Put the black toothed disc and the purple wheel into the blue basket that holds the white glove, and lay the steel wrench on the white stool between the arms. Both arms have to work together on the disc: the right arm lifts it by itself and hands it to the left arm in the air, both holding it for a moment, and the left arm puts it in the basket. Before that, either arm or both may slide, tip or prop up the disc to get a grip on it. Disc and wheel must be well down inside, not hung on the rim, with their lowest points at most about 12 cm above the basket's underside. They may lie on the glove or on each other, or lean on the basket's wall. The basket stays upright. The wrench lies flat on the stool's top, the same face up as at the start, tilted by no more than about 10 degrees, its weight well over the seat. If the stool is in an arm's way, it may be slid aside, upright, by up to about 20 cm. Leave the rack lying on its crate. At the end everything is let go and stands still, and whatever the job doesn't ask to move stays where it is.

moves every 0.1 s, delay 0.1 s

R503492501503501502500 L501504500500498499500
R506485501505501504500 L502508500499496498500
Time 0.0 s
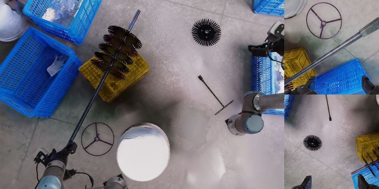C581 R611686331474586544412498452087 L404763225479587544412502453087

R513465503511503510494 L506522499498488494493
R520448504516504515494 L509536498497481491493
R528427508521504522491 L514552497496473488490
R534411511525504527490 L517563496496467486490
R538401516526503532493 L520570496495463484493
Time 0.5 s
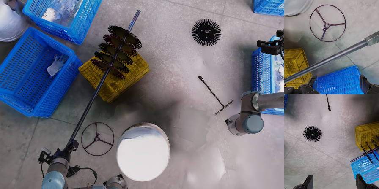C581 R615675332466576555411494454082 L406770224479590539420507441081

R540395521525502536494 L522574496495460484493
R540393529523500539493 L524575495495458484492
R540393535521499541494 L525576495495457484493
R537395544518498543494 L526576496495456485492
R534398553515497544494 L527577496494455485493
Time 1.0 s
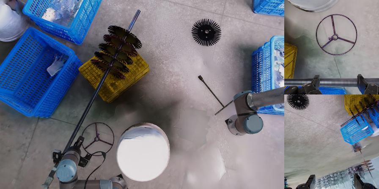C581 R626644339445543572417474451074 L412792223482595526453515413072

R529404564510498544494 L528579498494455486495
R525410573506499544494 L529581499494455486495
R520423586500502543493 L528580500494454488500
R516435595495505541493 L526578500494454489500
R510463603486509536493 L522571501495454490500
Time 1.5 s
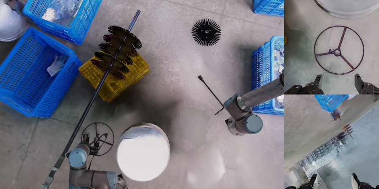C581 R634614358432506573437445446067 L421816223487598513500513401065

R508488611478513531493 L517563502495454490500
R503525607470515522493 L511553504496453491500
R498553601465515515494 L506546506496453491500
R491577584462514507493 L500544508496453492500
R489593572460512502494 L496544509497453492500
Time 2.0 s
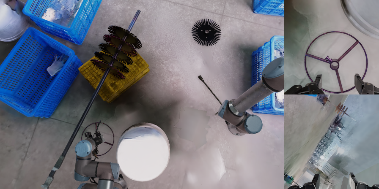C581 R636611389441503581453417469058 L425834224493600504548507412065

R488604558460510499494 L495545508497461494500
R487610548460508497494 L495546506498469495500
R487613540461507495493 L496538504499480497500
R487615534462507495494 L498530502499488498500
R488616530463507494493 L499519501500494499500
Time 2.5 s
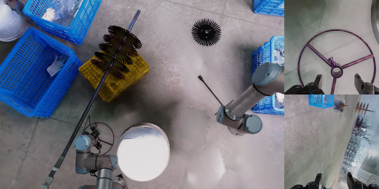C581 R632641408450537578451413510051 L424847226499600500577501436065

R489618529463508494494 L499511500500497499500
R490618525464508494494 L500506500
R489617520465509493494 L500503500
R490618520466510493493
R491617518467511492494
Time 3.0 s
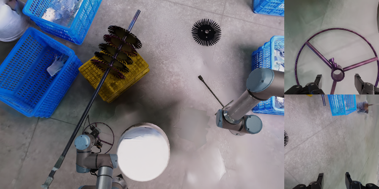C581 R629676417460567562448427545043 L424851227500600500579500439065

R491617517468512491493
R492617517469513490493
R492619518470514490493
R492618517471515489493
R492618516473516488493
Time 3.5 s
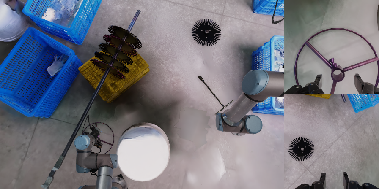C581 R626711422474588540450452572035 L424851227500600500579500439065

R492618514475517487494
R493619513477518486494
R493618512479519486494
R493619510481519485493
R493619508483520485494
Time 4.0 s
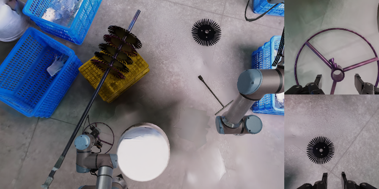C581 R624746427492598519460479589028 L424851227500600500579500439065

R493619506485520484493
R493619505486520483494
R493619503489520483494
R493618501490520483494
R494618499493520482493
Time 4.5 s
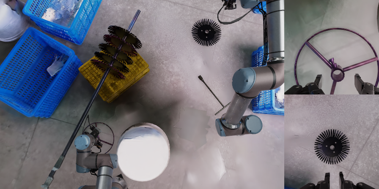C581 R622782429512599503478499598020 L424851226500600499579500439065

R494618498494520482494
R495618496496520482493
R495619495498520482493
R495619494500520483493
R495619493501520483493
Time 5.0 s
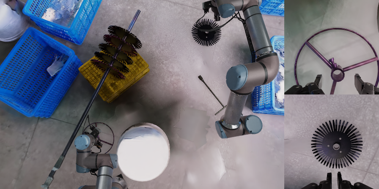C581 R620817428529595494500507600012 L424851226500600499579500439065

R496611493502518484493
R497603493503517486494
R498583494503513488494
R498565495503510491494
R499543496502506494500
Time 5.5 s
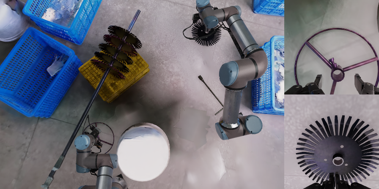C581 R619848426542590489519503598004 L424851226500600499579500439065

R499527497501504497500
R499515498
R500509499
R500505499
R500504499
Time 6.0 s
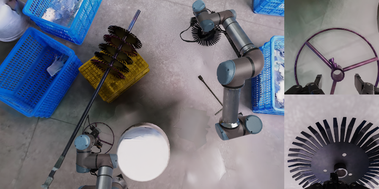C581 R619856426545589489524500597001 L424851226500600500579500439065

R500503499
R500502500
R500500500
hold
hold
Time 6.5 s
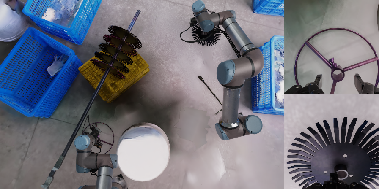C581 R619857426545588488524501597001 L424851226500600500579500439065

hold
R501501503 L500503500500500500487
R503503507 L500506500500500500487
R504505510 L500508500500500500487
R505506512 L500511499
R505505510 L501510499
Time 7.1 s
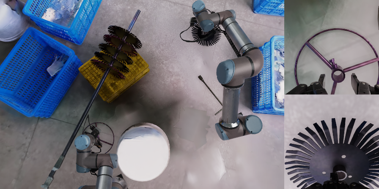C581 R619858427545588488524501597001 L424852227500600500579500439052

R503505508 L501509499
R501505505 L501509499
R500505504 L500508499
R499505503 L500508499
R498505502 L500508499
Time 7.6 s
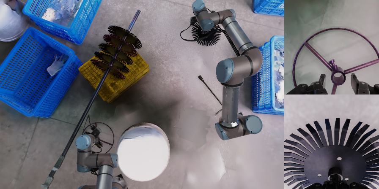C581 R620860429545588488524501597001 L424854227500600500579500439052

R498505502501500501500 L500508499
R496505502503500509500 L500508499
R494505503505500516500 L501508499
R496504502504500515500 L501507499
R496501502506500519500 L501507498
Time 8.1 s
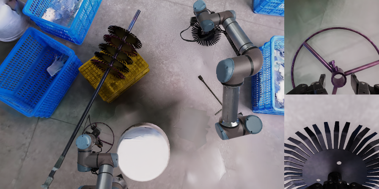C581 R619862429540591489524501597001 L424856227500600500579500439052

R496500502506500522500 L500506498
R497500501507500525500 L500506498
R497500501508500527500 L500506499
R498499501506500521500 L500506499
R499499500506500519500 L500504499
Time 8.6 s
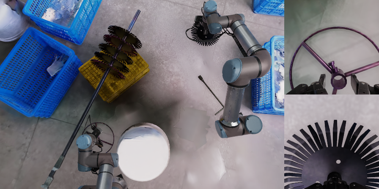C581 R618863430518598495524501597001 L424858227500600500579500439052

R500498500505500517500 L500503499
R500499500504500513500 L500502498
R500500500503500509500 L500502498
R501501500502500505500 L500502498
hold
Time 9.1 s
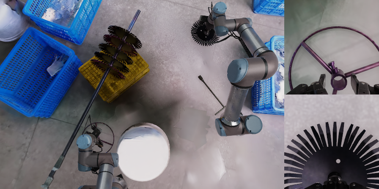C581 R617863430502600499524501597001 L424858227500600500579500439052

R501502500
R500500500
hold
R500499500
hold
R500498500500500500514 L500499501500500500460
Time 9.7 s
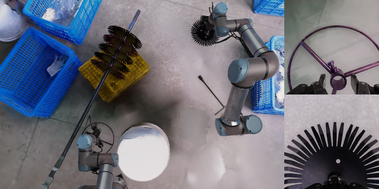C581 R617863430500600500524500597000 L424859227500600500579500439052

R500497500500500500514 L500499501500500500460
R500497499500500500514 L500499501500500500460
R500497499500500500514
R500497500500500500514 L500499501500500500463
R500497500500500500514 L500500501500500500465
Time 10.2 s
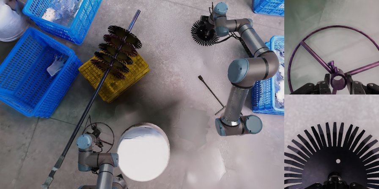C581 R617863429500600500524500597001 L424859227500600499579500439035

R500497500500500500514 L500500500500500500465
R500498500500500500514 L500500500500500500465
R500498501500500500513
R500498501501500500513
R500499501501500500513
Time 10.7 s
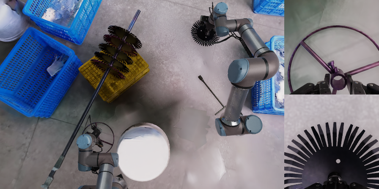C581 R617863429500600499524501597001 L424858227500600499579500439035

R500499501500500500513
R500500500500500500513
R500501499500500500513
R500501499500500500513
R500498499500500500513 L500497500
R500494500500500500513 L500493501
R498480498500500500513 L499479498
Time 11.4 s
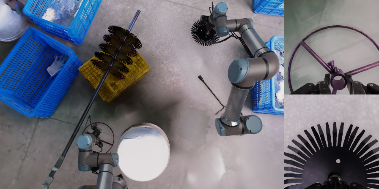C581 R617862429500600500524500597001 L424858227500600499579500439035

R496468495499500500513 L498466497
R485451482499500499513 L495446486501501498490
R475438469499499499513 L492429475501501497490
R461438450498499498513 L491419462501501495490
R451441434498499497513 L492413452501501494490
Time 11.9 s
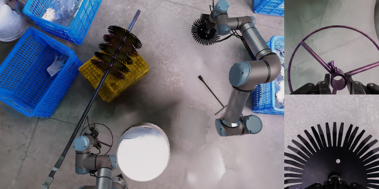C581 R613849425501600499524501597001 L423844223501600500579499439035

R443452420497499497513 L497411444501501492490
R438461412497498497513 L501410438502501491490
R436467407497498497513 L511405440502501488490
R435471404498498497513 L519401444502501486490
R435472402498499498513 L526397463502501484490
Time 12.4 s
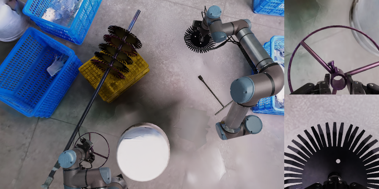C581 R598837402503600497522502597001 L423820208509600501578493438035

R436473402499499498513 L529395481502501484490
R437472401499499499513 L521398509502501486490
R438471401500500499513 L511402532501500488490
R439470400500500499513 L489416555501500494490
R439470400500500499513 L470429571500500499490
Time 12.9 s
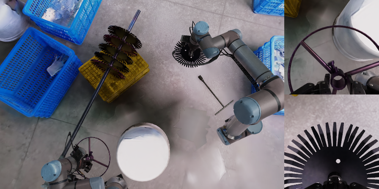C581 R579828373505600496521503598001 L430789205524597503576483437035

R440471399500500500513 L450447580500500505490
R441471399500500500513 L435461585500499508490
R442473398500500500513 L424473585501499511490
R443474397500500500513 L417482584501499513490
R443475396499500500513 L411488583502499514490
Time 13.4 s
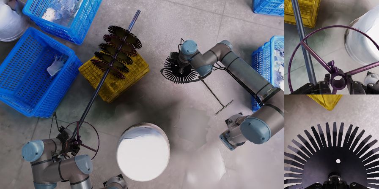C581 R561819342505600496521502598001 L415773228520598503577486437035

R444476395499500500513 L408493582502500515490
R444477395500500500513 L407496581502500514490
R444477395500499500513 L406498580503500514490
R445478395500499500513 L407499581504499514490
R445478395500499500513 L407499582505499514490
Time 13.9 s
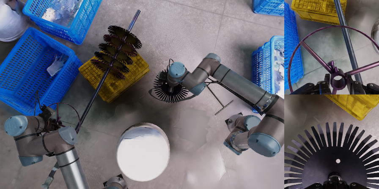C581 R544812310506600496521503598001 L387770252505600505578499437035

R445478395501499500513 L409499584507499513490
R446478394501499500513 L410499585508499513490
R446477394501499501513 L412500587509499512490
R447477394501498501513 L414501588510499512490
R448478394502498502513 L416505590511499511490
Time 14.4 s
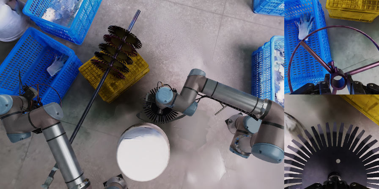C581 R528805278505600497520502598001 L360770277492599512578514439035

R449480393502498503513 L417510590511500511490
R453489400502498503513 L421522588509500509490
R458498408502498503513 L425533585507500508490
R467511426501498503513 L436553572501499505490
R474521442501498502513 L446569560497499503490
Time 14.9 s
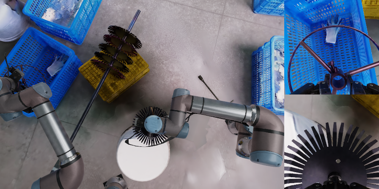C581 R514800248502600499517501598001 L335774304481596521576528441035

R483526461501499502513 L459588541491498500490
R489527475501499501513 L470602526486498498490
R494523486500500501513 L480609511483498497490
R497519492500500500513 L488611501481498496490
R499513496500500500513 L494608495482498496490
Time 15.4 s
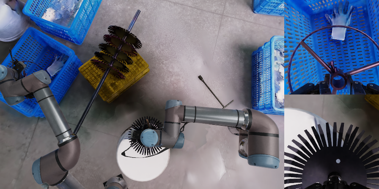C581 R509806236500600500516500599001 L323800316481598512577522440035

R499509498500500500513 L498604491483499495490
R500506499500500499513 L501599489485499496490
R500504500500500499513 L503596488487499496490
R500503500500500499513 L504586489490499497490
R500503500500500499513 L504578490493500498490
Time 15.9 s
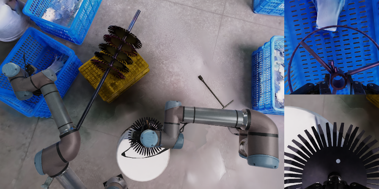C581 R509808235500600500516500599001 L322831313486599495578508438035

R500502500500500500513 L503564492495500499490
R499501500500500500513 L503552493497500499490
R499500500500500500513 L502538495
R499500500500500500513 L501528496
R499500500500500500513 L501518498
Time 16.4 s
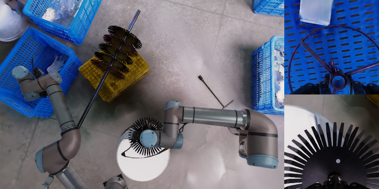C581 R509809235501600500516500599001 L323848311487599490579504438035

R500499500500500500513 L500511499
R500499500500500500513 L500507499
R501499500500500500513 L500504499
R501500500500500500513 L500503499
R501500500500500500513 L500503499
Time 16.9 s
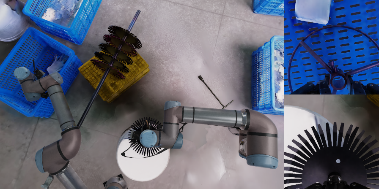C581 R509809235500600500516500599001 L323851311487599490579503438035

R501500500500500500513 L500502500
R501500500500500500513
R500500500500500500513
R500500500500500500513
R500499500500500500513
R500500500500500500513
R500500500500500500513
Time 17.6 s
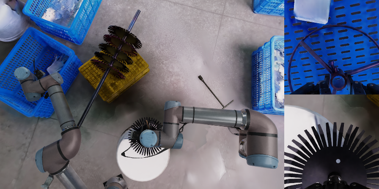C581 R509809235501600500516500599001 L323852311488599489579503438035

R500500500500500500513
R500500500500500500513
R500500500500500500496 L500499500500500500520
R500499500 L500499500500500500520
L500499500500500500520
L500499500500500500520
L500500500500500500515
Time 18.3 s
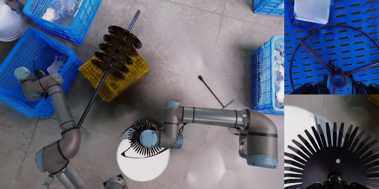C581 R509809235501600500516500599001 L323852311488599489579503438047

R500500500
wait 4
R499496500 L500498500
R499493500 L500495501
R500484504498500501500 L501482502500501500500
R501478507496500501500 L502470503
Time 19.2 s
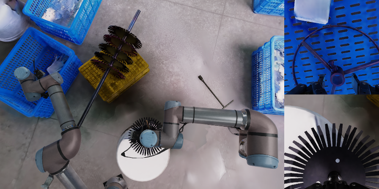C581 R509808235500600500516500599001 L323852311488599489579503438054

R503477516488500502514 L505448505500507500500
R505479524480500504508 L509428506500511500500
R506485532471500505517 L515410506500520500500
R508491537464500507517 L521399505500527500500
R509497541460500507514 L529395503499535500500
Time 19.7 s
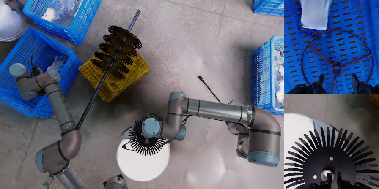C581 R510802240498599485516515598011 L325836312487599490573503432054

R509499543457500508517 L536394502499541500500
R509501544456500509519 L545397499498544500500
R508503545456501509518 L552400496497546499500
R507506542455501509516 L555411493497543499500
R506510540455501509515 L556420491497540498500
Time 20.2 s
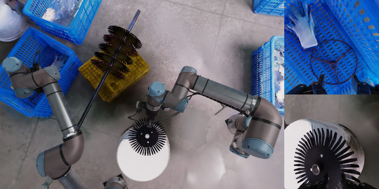C581 R512802253492582444513557581030 L336806313485599494539501408054

R505512534455501509510 L547438492498531499500
R504513530455501508509 L537454493498523499500
R503514527455502508506 L525472495499515499500
R502515524455502508506 L515483497499509499500
R501516522456502508506 L508491498500505499500
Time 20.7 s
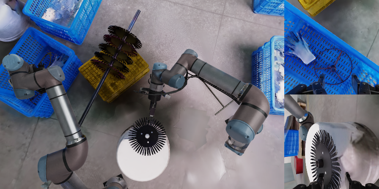C581 R514805262488547413507588546044 L349788311485599497509498400054

R501516520458502508505 L504495498
R500514517465502507500 L502496499
R500512514471502505500 L501497499
R499508510481502503500 L501498500
R499506506488501502500
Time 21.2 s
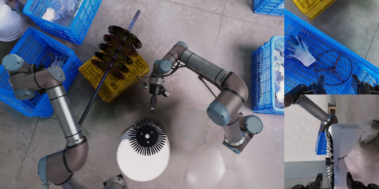C581 R515809267485508401501600508049 L351787311485599497506498400054

R499504504493501501500
R499503502496501500500
R500502502
R500502501
hold
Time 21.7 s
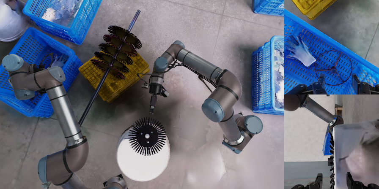C581 R515810268484500401500600500049 L351787311485599498506498400054

hold
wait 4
R499500496 L502500499499501500500
R498500491 L505499499500503500500
R496499481501500500492 L514493497499507499500
R495499471501499501492 L522487495499511499500
